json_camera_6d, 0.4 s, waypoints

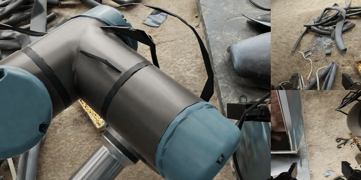R 239 38 478, 3 4 100, -100 1 3, 88. L -269 16 458, -52 -1 85, 84 -19 51, 87. Camera 860, -1 -52 -85
{"right": {"position": [0.239, 0.038, 0.478], "rotation": [0.009, 0.999, -0.041, -1.000, 0.010, 0.026], "gripper": 0.088}, "left": {"position": [-0.269, 0.016, 0.458], "rotation": [-0.160, -0.981, -0.107, 0.838, -0.192, 0.510], "gripper": 0.087}}

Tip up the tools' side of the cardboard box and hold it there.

{"right": {"position": [0.239, 0.038, 0.478], "rotation": [0.009, 0.999, -0.041, -1.000, 0.010, 0.026], "gripper": 0.088}, "left": {"position": [-0.154, -0.055, 0.584], "rotation": [-0.401, -0.892, 0.209, 0.845, -0.272, 0.461], "gripper": 0.087}}
